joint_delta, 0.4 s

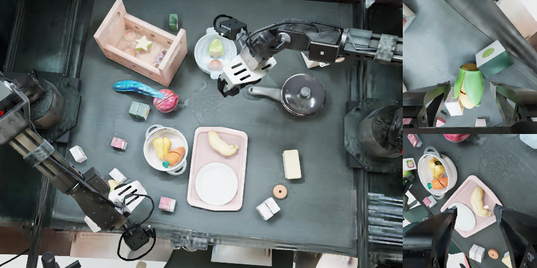R joints -17 2 16 27 53 22, 40 -34 173, -25 43 -87, 57 -66 -49, 46. L joints -43 18 19 1 66 4, -220 226 27, 18 16 -97, -66 75 0, 61. Camera -229 14 939, 21 1 -98, 8 -100 1

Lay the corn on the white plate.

R500500500500500500501 L498513506503496504501
